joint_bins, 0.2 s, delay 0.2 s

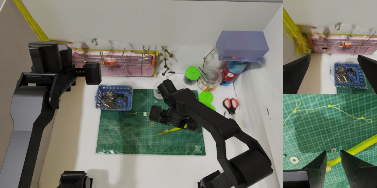R joints 26 100 58 -49 0 39, 254 -106 25, -1 -1 -100, -23 -97 1, 23. L joints 0 70 73 -43 -1 -1, 352 233 291, 77 2 -64, 2 -100 0, 86. Camera 24 14 790, 43 1 -90, 3 -100 0

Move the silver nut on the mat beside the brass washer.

128 129 127 130 128 128 68 128 128 128 128 128 128 255
